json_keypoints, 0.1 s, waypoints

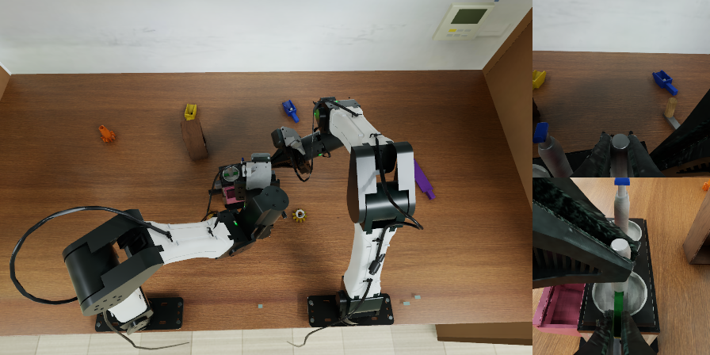R 340 -66 140, -17 87 -46, 98 20 1, 5. L 329 -32 164, 97 0 -24, 0 -100 1, 12. Camera -46 -36 878, 43 -2 -90, -2 -100 2
{"right": {"points": [360.7, -171.2, 194.2, 328.1, -68.8, 139.4, 352.3, -63.9, 139.7]}, "left": {"points": [212.4, -31.1, 192.1, 328.9, -47.6, 163.8, 329.0, -15.7, 163.5]}}

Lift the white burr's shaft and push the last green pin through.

{"right": {"points": [359.1, -163.8, 194.0, 329.0, -60.7, 139.6, 348.6, -56.9, 139.7]}, "left": {"points": [211.2, -34.6, 191.8, 327.8, -49.9, 163.7, 327.8, -19.8, 163.4]}}
